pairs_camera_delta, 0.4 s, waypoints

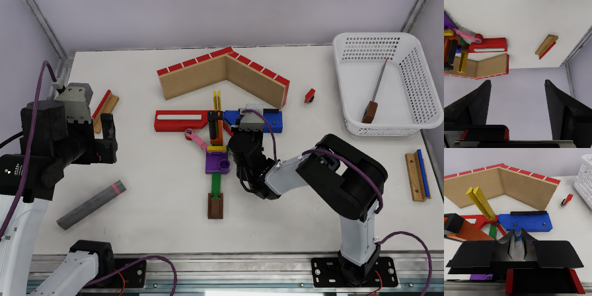R 70 -63 1017, 5 -77 63, 100 3 -4, 15. L -277 -11 796, 9 -35 93, -100 -6 7, 83. Camera 929, -3 -50 -87

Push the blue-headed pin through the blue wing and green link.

R: position x=+0 y=+5 z=+8 rotation rx=-1.2 ry=+0.6 rz=-0.8 grip=-15 | L: position x=+0 y=+0 z=+0 rotation rx=+0.1 ry=+0.0 rz=+0.0 grip=+1
